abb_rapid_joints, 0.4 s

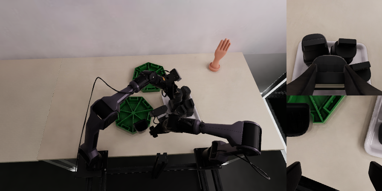R joints 70 84 -52 -11 53 49, 131 -54 153, 26 12 -96, 42 -91 0, 94. L joints -47 118 -104 -34 48 49, 319 -139 213, 10 -70 -71, -98 -19 5, 39. Camera -178 41 1010, 50 0 -86, -1 -100 -1
T_ROB_R: MoveAbsJ [70.2,83.7,-51.6,-10.9,53.1,49.3], vmax, fine, tool0;
T_ROB_R: g_MoveTo 93.7;
T_ROB_L: MoveAbsJ [-47.3,117.6,-103.7,-33.9,48.0,48.9], vmax, fine, tool0;
T_ROB_L: g_MoveTo 39.2;

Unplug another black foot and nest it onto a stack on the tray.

T_ROB_R: MoveAbsJ [70.5,84.4,-52.0,-10.4,54.4,49.5], vmax, fine, tool0;
T_ROB_R: g_MoveTo 94.4;
T_ROB_L: MoveAbsJ [-47.9,118.1,-104.1,-32.5,46.1,49.7], vmax, fine, tool0;
T_ROB_L: g_MoveTo 27.1;
